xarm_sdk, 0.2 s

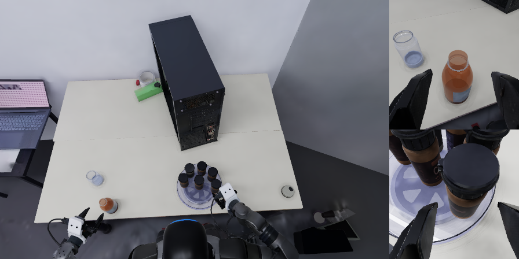R 237 -139 85, 70 40 -60, 50 -87 0, 54. L 165 360 155, 86 -32 -41, -35 -94 0, 59. Camera -9 -25 1117, 47 -2 -88, -6 -100 -1
right.set_servo_cartesian([237.3, -138.6, 84.8, -179.9, -53.3, 29.7])
right.set_gripper_position(550)
left.set_servo_cartesian([164.7, 360.5, 154.9, 180.0, -66.0, -20.2])
left.set_gripper_position(605)

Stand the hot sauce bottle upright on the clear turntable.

right.set_servo_cartesian([222.4, -150.2, 115.4, -180.4, -54.7, 30.4])
right.set_gripper_position(546)
left.set_servo_cartesian([164.5, 361.4, 154.0, 180.6, -66.2, -20.6])
left.set_gripper_position(612)
